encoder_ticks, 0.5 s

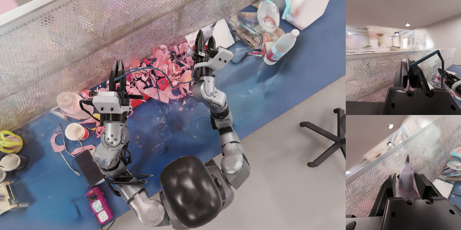R joints -69 -29 -11 -17 61 33 -69, 397 -245 406, 85 -51 12, -36 -73 -59, 37. L joints -99 33 -2 -5 -69 58 26, 369 25 516, 80 -51 31, -53 -85 -1, 3. Camera 116 16 952, 20 -10 -98, -47 -88 0
1267,1720,1922,1849,2737,2425,1261,37,922,2420,2025,1995,1257,2711,2348,3

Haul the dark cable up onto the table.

1400,1830,1896,1912,2604,2434,1146,0,1149,2350,2011,1868,1235,2824,2365,0
